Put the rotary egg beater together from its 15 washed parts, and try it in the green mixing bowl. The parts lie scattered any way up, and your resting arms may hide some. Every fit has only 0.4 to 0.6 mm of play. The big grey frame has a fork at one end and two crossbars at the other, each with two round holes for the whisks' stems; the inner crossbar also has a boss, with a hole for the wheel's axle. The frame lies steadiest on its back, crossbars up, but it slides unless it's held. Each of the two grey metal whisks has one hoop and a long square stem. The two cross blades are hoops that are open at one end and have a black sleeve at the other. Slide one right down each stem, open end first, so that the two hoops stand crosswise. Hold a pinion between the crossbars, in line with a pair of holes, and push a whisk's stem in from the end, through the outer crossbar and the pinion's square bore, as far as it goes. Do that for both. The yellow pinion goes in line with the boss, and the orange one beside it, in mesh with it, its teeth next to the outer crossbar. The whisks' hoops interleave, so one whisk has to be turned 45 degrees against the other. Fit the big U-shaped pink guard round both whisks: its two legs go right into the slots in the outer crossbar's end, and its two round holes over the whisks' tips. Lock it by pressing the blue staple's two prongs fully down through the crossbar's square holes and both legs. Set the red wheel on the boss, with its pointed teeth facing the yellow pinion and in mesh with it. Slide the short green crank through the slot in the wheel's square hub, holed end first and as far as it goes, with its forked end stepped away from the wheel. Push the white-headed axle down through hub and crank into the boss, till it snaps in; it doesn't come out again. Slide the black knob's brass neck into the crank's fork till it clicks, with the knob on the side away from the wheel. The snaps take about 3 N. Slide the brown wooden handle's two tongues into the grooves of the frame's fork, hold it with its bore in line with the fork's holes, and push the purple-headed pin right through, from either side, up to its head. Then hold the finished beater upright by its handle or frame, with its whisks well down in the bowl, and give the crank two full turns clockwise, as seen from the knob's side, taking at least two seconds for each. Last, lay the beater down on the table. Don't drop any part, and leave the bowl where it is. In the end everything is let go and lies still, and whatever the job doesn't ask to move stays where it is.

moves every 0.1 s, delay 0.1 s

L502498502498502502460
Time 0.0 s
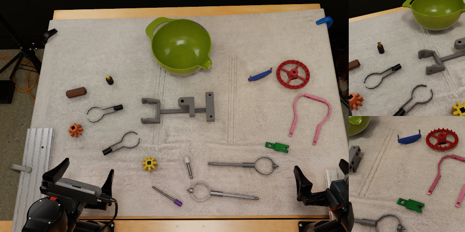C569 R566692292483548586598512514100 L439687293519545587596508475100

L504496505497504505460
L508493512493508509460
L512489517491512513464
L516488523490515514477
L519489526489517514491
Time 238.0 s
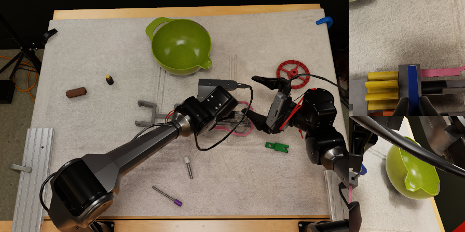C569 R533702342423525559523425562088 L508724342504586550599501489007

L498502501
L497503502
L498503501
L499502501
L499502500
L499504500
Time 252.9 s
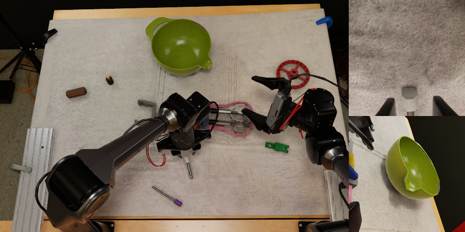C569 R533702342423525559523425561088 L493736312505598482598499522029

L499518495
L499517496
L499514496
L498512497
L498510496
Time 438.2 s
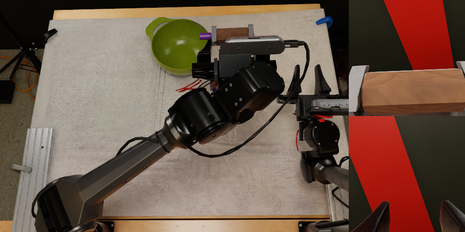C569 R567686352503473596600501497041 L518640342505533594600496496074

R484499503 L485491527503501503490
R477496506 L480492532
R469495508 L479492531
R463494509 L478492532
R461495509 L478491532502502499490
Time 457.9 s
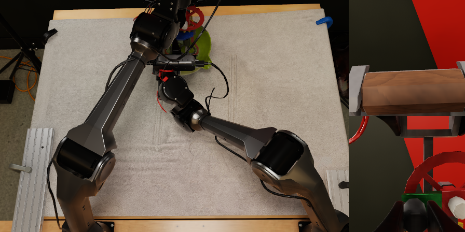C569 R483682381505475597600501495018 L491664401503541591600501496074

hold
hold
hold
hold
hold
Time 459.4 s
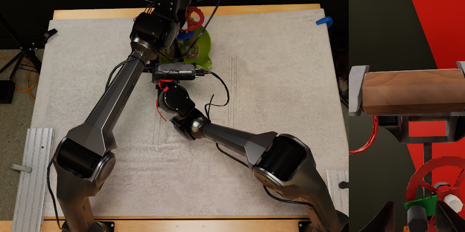C569 R483682373503473596600502497033 L491664401503541591600501496074

R526511483 L499485497
R532509491 L498474491505501499490
R538509494 L497465485507501499490
R543509494 L497460481508500499490
R545509494 L499457476509500499490
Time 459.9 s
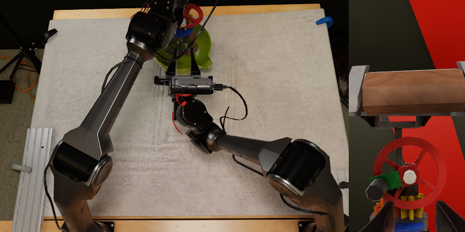C569 R495683366505473596600501495033 L490657399504538592600501495074

R544508493 L499458473510499499490
R542508493 L499462473510499499490
R542508493 L503469472508499499490
R543508492 L507474470506499499490
R542509492 L510478470505498499490
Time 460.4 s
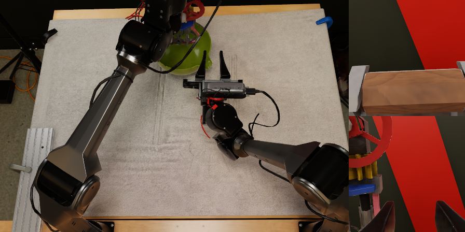C569 R513683363506473596600501495033 L491642389505527596600500495074

R543509492 L515486467503498499490
R543508492500499499500 L519492465
R542508492 L520498465
R542508492 L521501464
R542508492 L521503464
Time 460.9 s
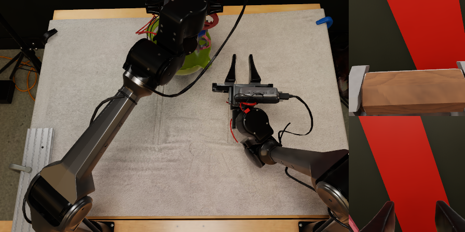C569 R530684359506473596600501495033 L498636374505523597600499495074

R541508492 L521504465499498500490
R542508492 L521504464
R543509491 L521504464498498500490
R541509491 L520504465
R540509491 L520504464
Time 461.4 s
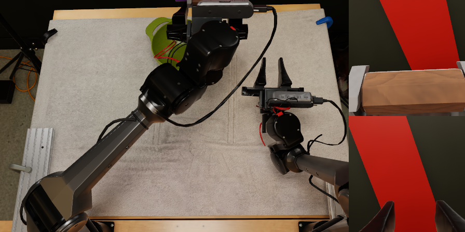C569 R548684356506472596600501494033 L508636359506523597600499494074

R539508491 L520502464
R538508491498498500500 L519500464500498499490
R533509492 L516506466498497497490
R527510493498498500500 L512515468496497495490
R516510495497498500500 L500528481493496492490
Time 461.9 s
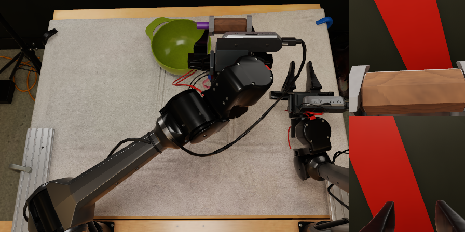C569 R564684353505471596600501495033 L517637344507525597600498494074

R507509496 L490537493492495491490
R502508498 L485540500492495491490
R501510499 L483536506493495493490
R501511499497500500500 L485529507494496494490
R501511499497500500500 L487521507496496494490
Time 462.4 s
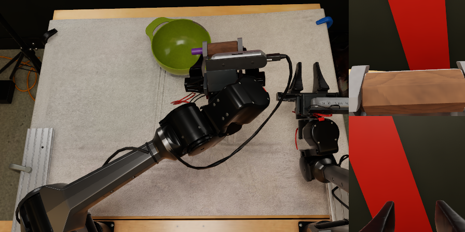C569 R567683352504471596600501496033 L514650340506534594599486498074

R501510499 L489516506497496495490
R501508500 L491512506498497495490
R500505500 L492511505498497496490
R500502500 L493511505498497497490
L493511505498497497490
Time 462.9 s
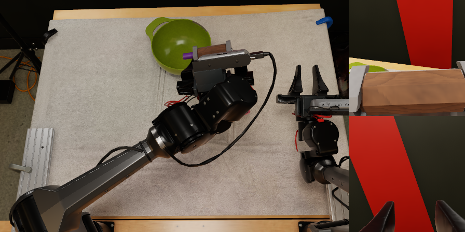C569 R567686352504474596600501496033 L510655341506538592598481501074

L493511505499498497490
L494510504499498497490
L496508504499498498490
L497505503
L498503502
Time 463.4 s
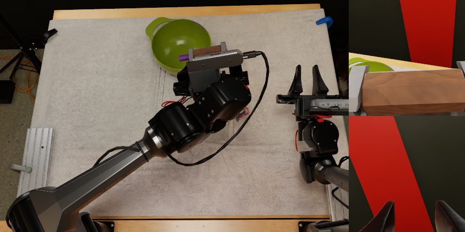C569 R567686352504473596600501496033 L509657342506539592598479502074

L498503502
L498503502
L498503502
L498503502
L499503501
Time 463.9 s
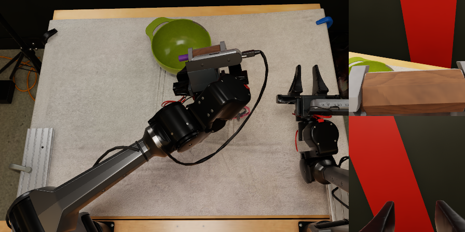C569 R567686352504473596600501496033 L509657343506539592597478503074

L499503501
L499503501
L499502501
hold
hold
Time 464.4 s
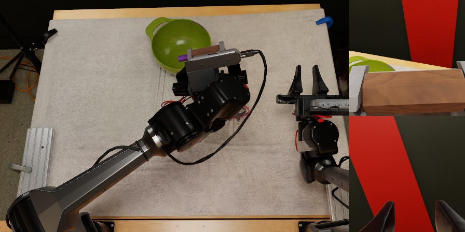C569 R567686352504473596600501496033 L508658343506540592597477504074

hold
L492512505498498497490
L483523509496497493490
L478531512494496491490
L475531511493496488490
L474527510494496485490
L479518507495496486490
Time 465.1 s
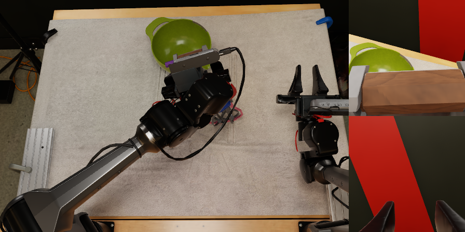C569 R567686352504473596600501496033 L499669347502546589595471513074

L477516505494494484490
L474520504492493482490
L471525503490491480490
L471528502488491480490
L474531501487490481490
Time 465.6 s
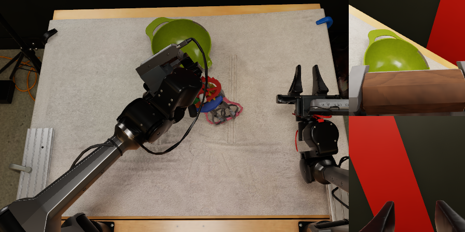C569 R567686352504473596600501496033 L486675351500553585584454529074

L476533500486491481490
L479535499485491481490
L481538498484491481490
L483541497482492482490
L485542497482492482490
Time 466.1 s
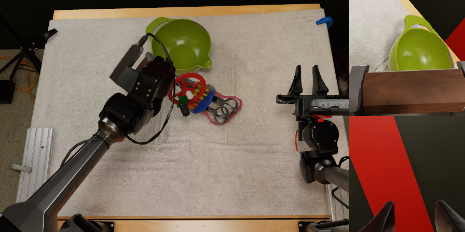C569 R567686352504473596600501496033 L474687353499566575564443551074

L488545497481493483490
L490547497480493483490
L493549497479494483490
L495550496478494483490
L497551494477495483490
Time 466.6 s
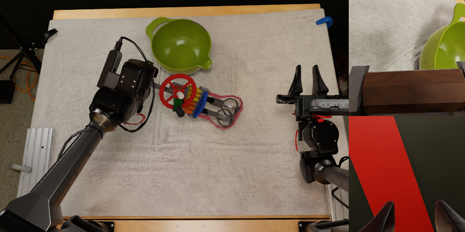C569 R567686352504473596600501496033 L466701353504580560544445571074

L499551493476495483490
L502551491476496483490
L507551490475497482490
L512551489474498482490
L510548489474500483490
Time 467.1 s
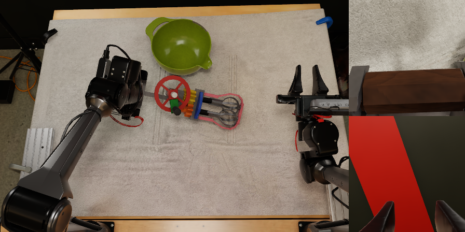C569 R567686352504473596600501496033 L462718354515591538525459588074

L508534489481501488490
L509531488482502489490
L510530487482502490490
L510530487482502489490
L509524486485502491490
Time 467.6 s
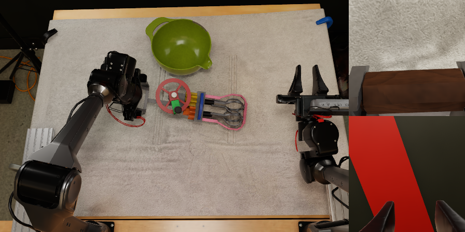C569 R567686352504473596600501496033 L462729354526594520517475595074

L509521486486503492490
L509519486486503492490
L510519486486503492490
L509518485486503492490
L509516485486503492490
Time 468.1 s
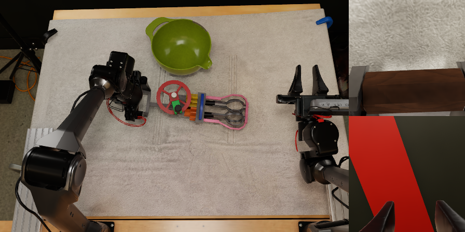C569 R567686352504473596600501496033 L463735353532594510514485598074

L509513485488504493490
L510513485488504492490
L511513484487504491490
L510511485488504492490
L510508485491503493490
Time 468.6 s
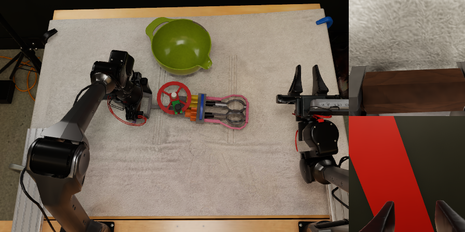C569 R567686352504473596600501496033 L463738353536593502513493599074

L509506485493503494490
L509505485493504494490
L509505485493504494490
L509505485493504494490
L508504487494503495490
